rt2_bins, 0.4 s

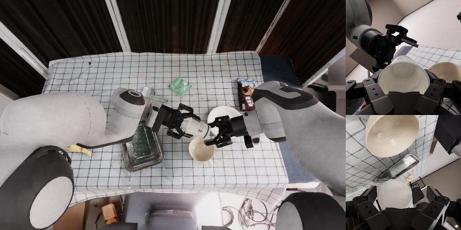R 452 -146 162, -12 86 -49, -88 14 45, 85. L 474 -95 177, -27 -93 -25, -67 37 -64, 66. Camera 222 -24 885, 39 2 -92, 4 -100 -1

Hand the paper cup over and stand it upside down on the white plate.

0 128 128 128 128 128 128 0 128 128 128 128 128 128 57
